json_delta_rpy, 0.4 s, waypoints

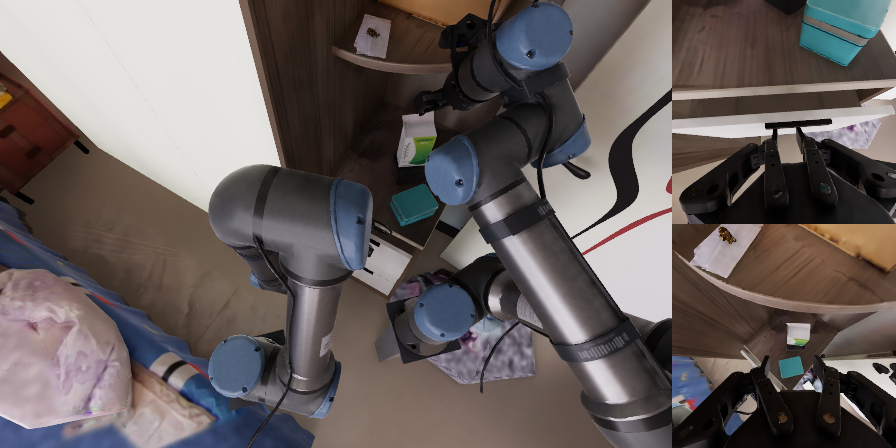R 375 -293 1103, 48 -2 -88, -3 -100 1, 69. L 299 -127 653, 36 -37 -86, -72 -70 0, 30. Camera -78 36 1648, 41 -10 -91, -24 -97 0

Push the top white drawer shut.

{"right": {"position": {"x": -0.1, "y": 0.0, "z": -0.1}, "rotation": {"roll": 0.1, "pitch": -0.1, "yaw": -0.1}}, "left": {"position": {"x": 28.4, "y": -28.7, "z": -1.5}, "rotation": {"roll": -3.3, "pitch": -3.2, "yaw": 2.1}, "grip": 0.35}}
